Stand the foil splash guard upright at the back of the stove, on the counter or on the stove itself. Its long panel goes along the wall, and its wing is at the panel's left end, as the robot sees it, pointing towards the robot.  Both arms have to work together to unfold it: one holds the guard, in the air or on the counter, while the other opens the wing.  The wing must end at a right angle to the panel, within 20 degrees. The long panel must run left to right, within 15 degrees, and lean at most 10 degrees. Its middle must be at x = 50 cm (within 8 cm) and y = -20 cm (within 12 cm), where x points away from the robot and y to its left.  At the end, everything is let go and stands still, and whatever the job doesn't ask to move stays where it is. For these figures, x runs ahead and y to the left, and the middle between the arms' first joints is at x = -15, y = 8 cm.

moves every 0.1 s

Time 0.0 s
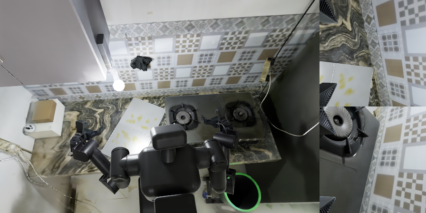C563 R575806393474559576594497535103e576794272 L378808375520559578597500475104e426800278

R487500503500497501500 L505505502499504502500
R475501506499494502495 L511511504497508505500
R457501509498491504487 L518519505495514508500e480492481
R446502511498489505488 L522524506494517510500e472489477
R440502512498488505482 L522528503492518511500
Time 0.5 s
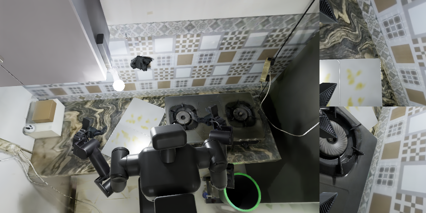C563 R557806396461559570589504546092e578796278 L385815379527567569589509456104e420797273

R440503511497488504487e508504528 L523528504493519510500
R440504510497488504483e506503530 L522527505493519510500
R442505509497489504488 L521527504493518510500e473488497
R441507507496490504482 L520527504494518511500e472487499
R440507506496490504487 L519528502493519511500
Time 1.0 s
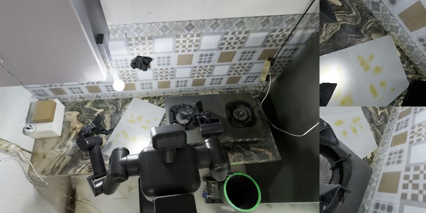C563 R528810399445560557578513561068e577798293 L396828381534579551568517429104e409792272

R440509505495490504481 L519528502493519510500
R440511504494491503487 L518526504494518511500
R441514503494491503480 L518526504494518511500
R441515502494492503486 L518526504494519510500
R444520501493493501479 L516526504494519510500
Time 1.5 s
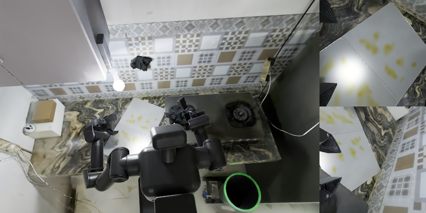C563 R500817400435563542568523570042e567799306 L405842383532590530538517409104e400788279

R443521500492493500485e477498527 L515526503494518511500
R446526500492495499477e476497525 L516526503494518511500
R450529500492496498484 L516526503494519510500
R452535497491497497479 L514526503495519510500
R455537497490498496486 L513526503495518510500
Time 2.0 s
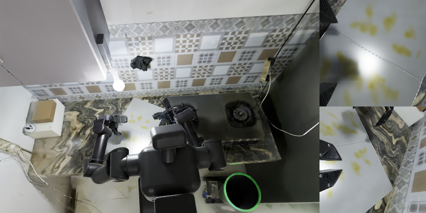C563 R475833398435571527564532570012e554798317 L412856383521597511504511401104e397786291

R460543496490500495485 L514527502494518510500
R468546499491501493492 L514526502494518510500
R477552499490502490500 L513526502495518510500
R481554500490503489500 L513527502495518510500
R489548501492504490500 L512523501495516509500
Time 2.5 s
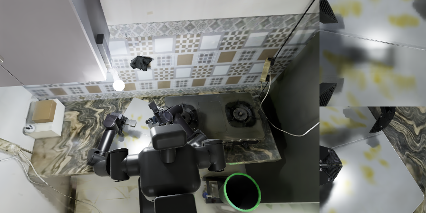C563 R461855396445582517570535562000e549792330 L417869383505600497474499403104e400786302

R496541501494504490500 L511519502496513507500
R498529501496503493500 L507513502497509505500e505497516
R500522502498501494500 L506510501498507503500e503497512
R500511502500500497500 L502504502500504502500
R502504502
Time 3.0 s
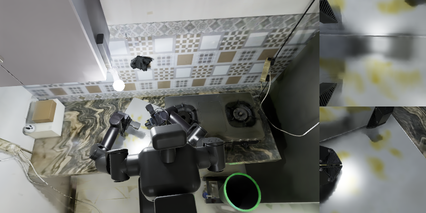C563 R459869396455588514576530557000e546786339 L420876383496600492460491409104e402786309

hold
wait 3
R500501500 L498501496
R500503500 L496503493500501500500
R500505500 L494505491
R500507499 L494505492499501500500
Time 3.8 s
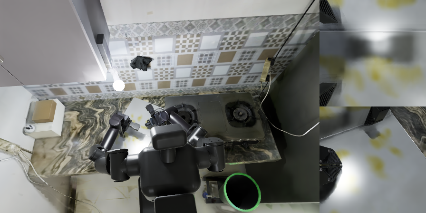C563 R459870397455588514577530557000e546786340 L419877381496600493459492409104e402786308

R500506499e505495508 L496504494
R499507499e505494509 L497506497
R505510503 L499508498
R503509501 L499508499
R500509499 L501506500
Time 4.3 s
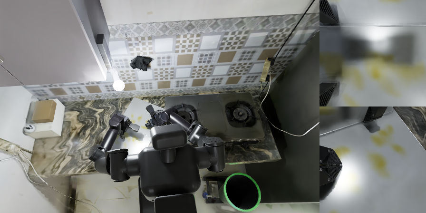C563 R459873397455588514577530557000e547785342 L419880380496600492459491409104e402786307

R499508499 L500505500
R500506498e500496505 L500503500
R503505497e502497504
R506505499 L500502500
R506505499 L500502500
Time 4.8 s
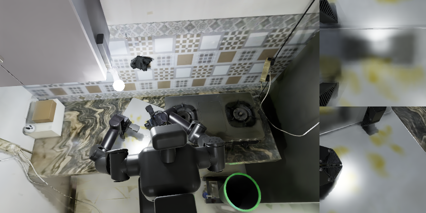C563 R457873397453587514576531557000e547784343 L418881380496600492459491409104e402786308

R500500500500500500500 L500500500
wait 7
R504505500 L498501497
R506509500 L497501494
R506508500 L497501493
R507507499 L496501493
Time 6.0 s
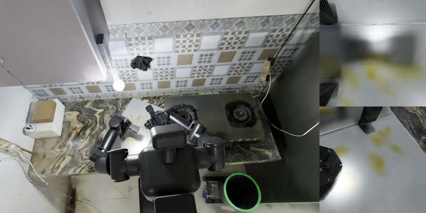C563 R457874398452586514575532557000e547784343 L418881378496600492458491410104e401786307

R507507499 L497500495
R507507499e505496505 L497499497
R507507499e506495506 L498496497
R509507499500499497500 L498493497
R509507499 L498490497
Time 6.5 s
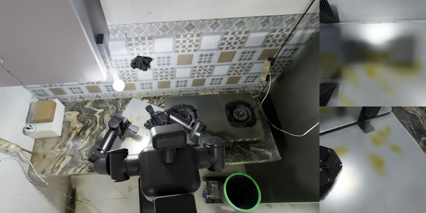C563 R457873397451586514575533558000e548782345 L418879378496600492458492410104e400786305

R509507499 L498489497
R509507499 L497487496
R509507499 L497486496
R508507499 L496485495
R508507499e505496505 L496484494
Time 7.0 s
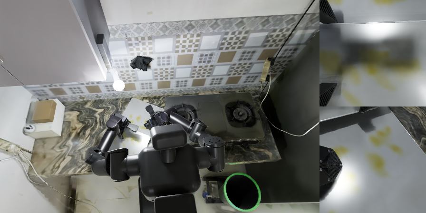C563 R456873397451586514575533557000e548782345 L417871377497600492458492410104e397784303

R509507499e505496505 L497491495
R510507501501500497500 L498497498
R509507501 L498500499
R509507501 L498500498
R509507500 L498500498
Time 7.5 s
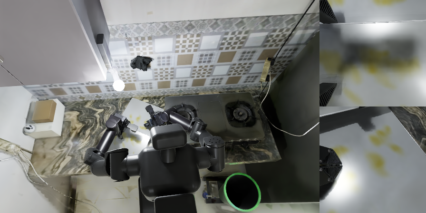C563 R456873397451586514575533558000e549781346 L417870376497600492458492410104e396784302

R509507500 L498501498
R509507500 L499501499
R509507500
R509507500
R509507500
R509507500 L497497504496499502500
R509507500 L495494508491498504500
R509507500 L487500517488499506500
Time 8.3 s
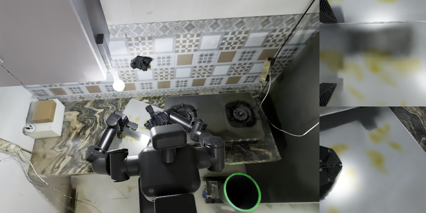C563 R457873397452586514575533558000e549781346 L414870375493598482461480410104e399783308

R508507500 L479508523487500507500
R508507500 L474502520487500507500
R509507500 L473491516489500506500
R508507500 L477479511494500504500e500481526
R508507500 L483472506497500502500e488484509
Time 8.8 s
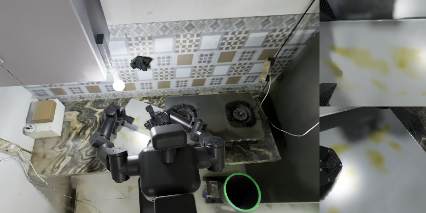C563 R457873397452586514575533558000e549781346 L402868379484591462464458417104e404777325

R508507500 L487465501498501501500
R509507500 L490462497498500500500
R509507500 L490456491499499498500
R508507500 L488452487500498496500
R508507500 L478448483500498496500
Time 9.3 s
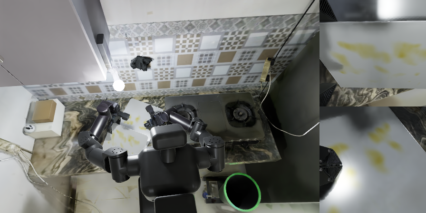C563 R457873397451586514575533558000e549781346 L398848373490590457464457417104e389767320

R508507500 L478449480500497493500
R508507500 L476451480502496489482
R508507500 L476453480503494486482
R508507500 L475460478503494484467
R508507500 L475467476504495483476e478464469
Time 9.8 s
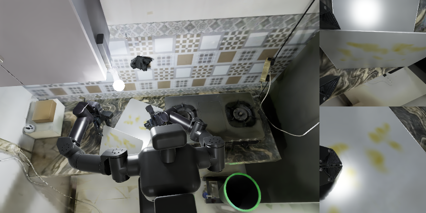C563 R457873397451586514575533558000e549781346 L389825362517590460461469413079e374750306

R508507500 L475475471504495483469e482466470
R508507500 L472479466503495484479
R508507500 L474490463503496483472
R508507500 L476499461502496483481
R508507500 L479508460502497483475
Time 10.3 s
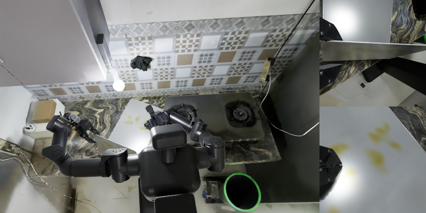C563 R457873397451586514575533558000e549781346 L378818345548582469460490409040e369741295

R508507499 L482514461502498482483
R508507500 L486517469502499486481
R508507500 L491518479502499491488
R508507500 L495507494501500496475
R508507499 L497501502500501498480
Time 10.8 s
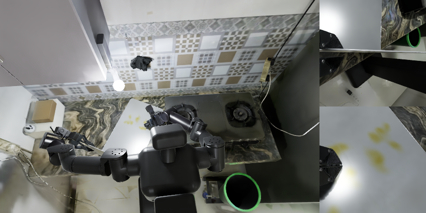C563 R457873397451586514575533558000e549781346 L373824332562573473461499408008e371746299

R508507499 L500498507501501499488
R509507500 L500499506
R509507499 L501499504
R508507499 L501499503
R508507499 L501499503
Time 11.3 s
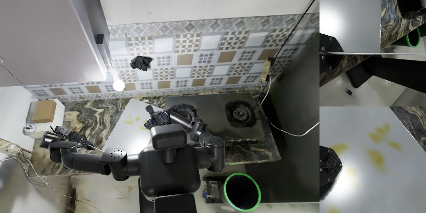C563 R457873397451586514575533558000e549781346 L373823333562573472461499408003e372746302

R508507499 L501499503
R508507499 L501500502
R508508499 L501500502e499501496
R508508499 Le499501496
R508507499 Le499500496
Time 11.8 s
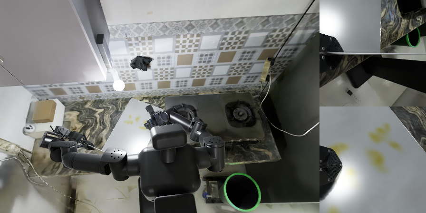C563 R457873397451586514575533557000e549781346 L373823333562573472460499408003e372746302

R508507499 Le499500495
R508507499 Le499500495
R509496499501500498500
R510484499503499499500
R510466499505497505500 L501493497501500502499
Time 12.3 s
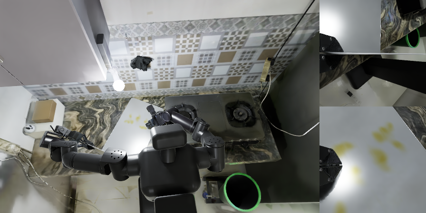C563 R460870397452586516575530559000e555782345 L374823334562573473460500408003e371744300

R507451501507495510500 L501486494501501504499
R516449503508496509500 L500471492503501508499
R519450502508497509500 L503463493505500510499
R524453502509498508500 L505450494509501512499
R528455502509498507500 L507445491509503515499
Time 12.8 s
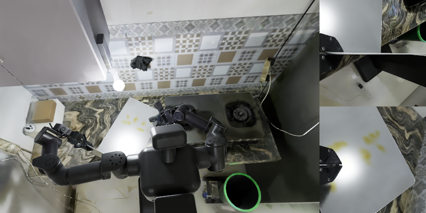C563 R469846399439575524566532568000e578781342 L375808328547584473458495410003e368730278

R532458501508499506500 L508446488509504516499
R536460502508501505500e542492479 L509450487509505516499
R540465502508502503500e541492475 L508458488509506517499e514473457
R541468500508503502500 L507464490510506517499e515469464
R544472500508504502500 L502473489508507516499
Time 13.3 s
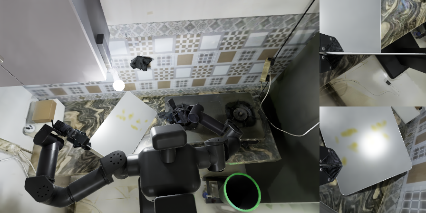C563 R488827400435567536566526571000e599775332 L379787324518597485450496414003e375719255

R546474499507504501500 L498478491508507515499
R548478498506505500500 L493482498509508514499e513482480
R548479498506505499500 L489484502510509514499e513480483
R549483496506506498500 L486488502509509514499
R550484496505507498500e531467468 L487492504509510513499
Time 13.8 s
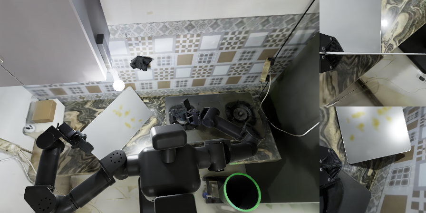C563 R513817401440562550573517566000e618761320 L375779324491600501437495422003e380713245

R542489494504506498500e524470473 L489494510510510512499
R534492495503505498500 L491496513511510511499e507502489
R524496495501503499500 L493500517512511510499e506505490
R519497497501502499500 L494502518511511510499
R509499497 L493506523512511509499
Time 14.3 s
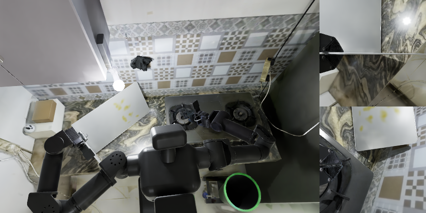C563 R527813400445561557578513562000e626748312 L370779333474594523424495435003e382717241

R502500498 L491508527512512509499
R498499499 L488510531512512508499
R499498500 L486512535513512507499
R499498500 L485515539513512506499
R499499500 L484517542514512505499
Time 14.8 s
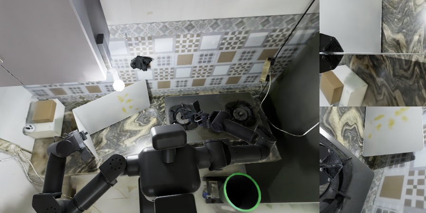C563 R527813400445561557578512562000e626747312 L362786350469581549412495453003e381728242

L491522538515512503499e503521497
L497525531516510502499e509519490
L494522533510510500499
L489516540506512498499
L486506543504511499499
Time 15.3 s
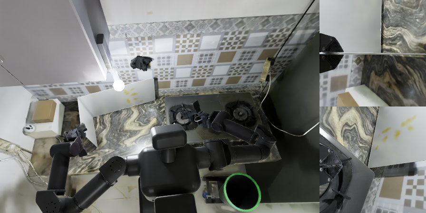C563 R527813400445561557577513562000e626747312 L356795369480569569404500472003e380735245

L489503536502508500499
L492501528501505500499e487490525
L494500521500503500499e490490520
L497501509
L499501503
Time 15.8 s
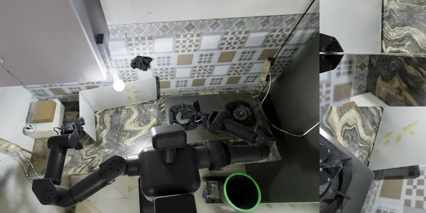C563 R527813400445561557577513562000e626747312 L353795379485569571402500479003e374732255

hold
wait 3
L508500503
L517500506500501500499
L532500511500503500499
L540499514501503500499
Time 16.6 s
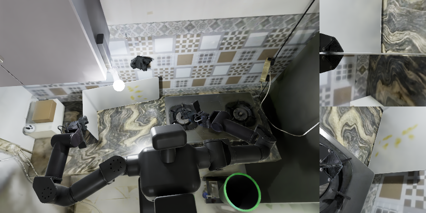C563 R527813400445561557577513562000e626747312 L358796381485569571402500479003e373732257

L551499520501504500499
L557500525500505500499
L563499527500506500499e490490535
L563499525500505500499e491489539
L564503518499504500499
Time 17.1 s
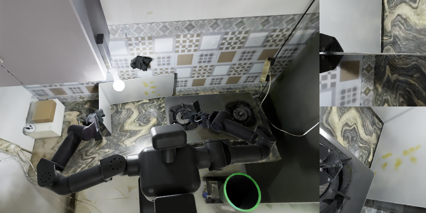C563 R527813400445561557577513562000e626747312 L388795394489568573401500485003e369730272

L566504513499504500499
L567502511500504500499
L568502508500504500499
L568503506499503499499
L569503504499503499499
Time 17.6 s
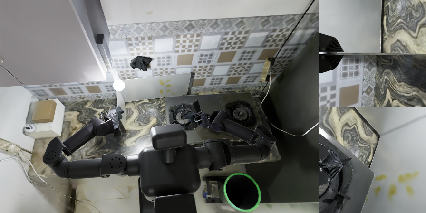C563 R527813400445561557577513562000e626747312 L419795400491568573401500487003e368730294

L569502503
L570503501
L570503501e524521559
L570504500e530527558
L571506500
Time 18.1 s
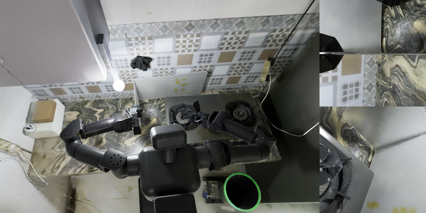C563 R527813400445561557577513562000e626747312 L450795403491568573401500488003e378737322

L570506499
L562503501
L554502501
L541501501
L533500501
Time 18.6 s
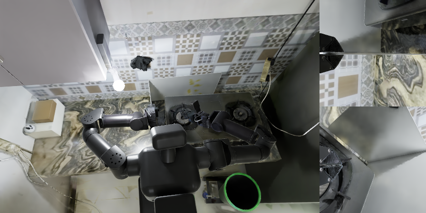C563 R527813400445561557577513562000e626747312 L475797404493569572401500490003e395744342

L520504501
L513508501
L505512500
L502512499
L500507499
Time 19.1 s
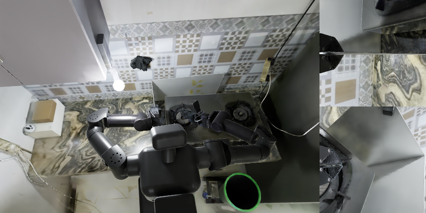C563 R527813400445561557577513562000e626747312 L480801404493569572401500490003e400747344

L500503500
hold
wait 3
L500502500
L500504500
L500503499500500500519
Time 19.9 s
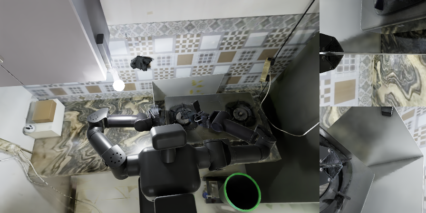C563 R527813400445561557577513562000e626747312 L480802404493568573401501490004e400747344

L500502499500500500519
L500502499500500501516
L500502499499500501506
L500502499
hold
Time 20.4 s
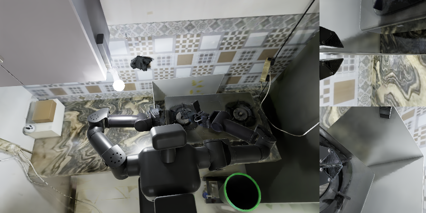C563 R527813400445561557577513562000e626747312 L480803404493568573401500490020e400748344

hold
hold
L500494493500500500522
L501488487500500500522
L503475475500500499516
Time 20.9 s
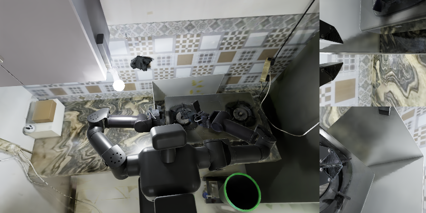C563 R527813400445561557577513562000e626747312 L480799400492569572401500489038e400747345

L503467467500500499506
L505465465
L504468468e503482507
L504481482e503485506
L502491495
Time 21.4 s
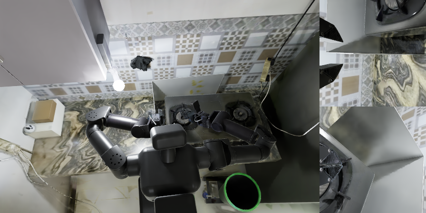C563 R527813400445561557577513562000e626747312 L482786387493568573401501490041e400742346

hold
hold
hold
hold
hold
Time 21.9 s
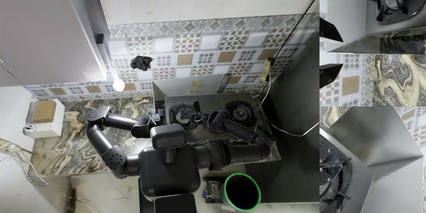C563 R527813400445561557577513562000e626747312 L482786387493568573401501490041e400741346

hold
hold
hold
hold
hold
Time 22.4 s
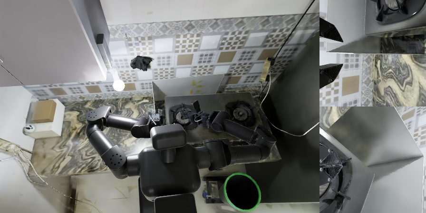C563 R527813400445561557577513562000e626747312 L482786387493568573401501490041e400741346

hold
hold
hold
hold
hold
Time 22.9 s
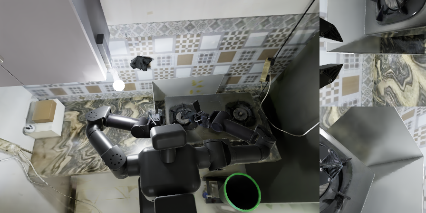C563 R527813400445561557577513562000e626747312 L482786387493568573401501490041e400741346

done
